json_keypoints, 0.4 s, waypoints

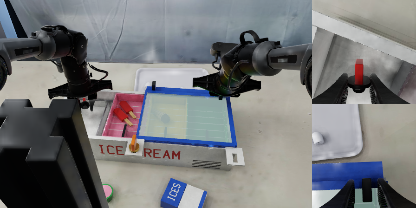R 435 -207 116, 57 -4 -82, -7 -100 0, 25. L 422 171 63, 11 4 -99, 28 -96 0, 25. Camera -157 -48 592, 75 2 -66, 3 -100 0
{"right": {"points": [366.0, -202.6, 214.2, 436.4, -184.9, 116.0, 433.4, -230.0, 116.1]}, "left": {"points": [408.6, 166.6, 181.9, 427.8, 149.4, 62.5, 415.3, 192.4, 62.7]}}

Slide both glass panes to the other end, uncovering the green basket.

{"right": {"points": [365.9, -202.2, 214.5, 436.0, -185.5, 116.0, 432.9, -229.3, 116.2]}, "left": {"points": [394.2, 168.3, 253.9, 424.3, 152.3, 137.6, 414.9, 185.4, 135.7]}}
